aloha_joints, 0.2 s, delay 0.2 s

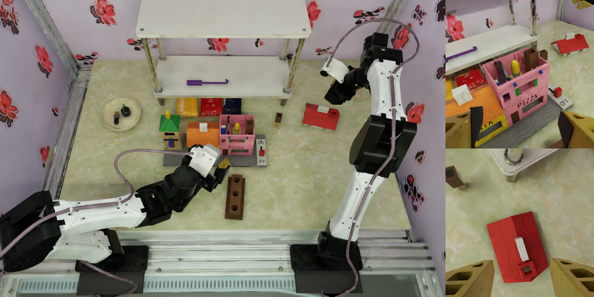R joints -14 122 119 -69 -23 -70, 478 -358 178, 36 31 -88, 84 -52 16, 42. L joints -65 71 30 25 -30 -4, 240 13 193, 82 -50 -26, -54 -84 -10, 61. Camera -166 -4 952, 49 -1 -87, -1 -100 0
[-1.129, 1.248, 0.521, 0.430, -0.531, -0.063, 0.65, -0.238, 2.131, 2.072, -1.203, -0.401, -1.223, 0.45]

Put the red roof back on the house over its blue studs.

[-1.125, 1.246, 0.517, 0.425, -0.522, -0.059, 0.64, -0.276, 2.284, 2.161, -1.270, -0.500, -1.465, 0.45]
